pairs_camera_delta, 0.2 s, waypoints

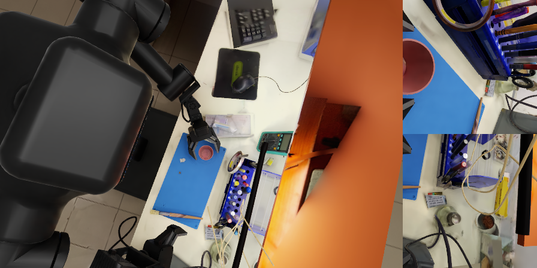R -51 320 632, 57 25 79, -21 97 -16, 107. L 20 80 919, 27 90 35, -95 31 -6, 80. Camera 952, 0 -17 -99

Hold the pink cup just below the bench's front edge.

L: position x=+1 y=+2 z=+2 rotation rx=+0.1 ry=+0.0 rz=+0.1 grip=-40
